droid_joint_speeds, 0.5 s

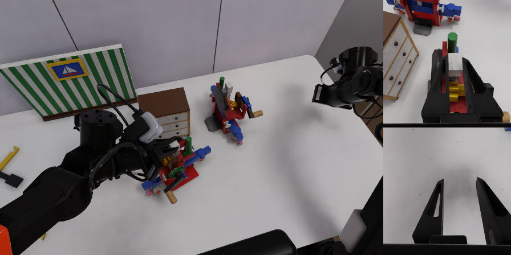R joints -21 115 -79 25 3 7, 412 -481 50, 46 -13 -88, -44 -89 -10, 34. L joints -37 102 -68 -1 -30 21, 316 0 169, 27 -83 -49, -95 -31 0, 14. Camera 58 25 663, 51 -13 -85, -26 -97 0

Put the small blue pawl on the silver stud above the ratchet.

[-0.12, 0.24, -0.40, 0.16, -0.11, -0.02, 0.63, 0.00, 0.00, 0.00, 0.00, 0.00, 0.00, 1.00]
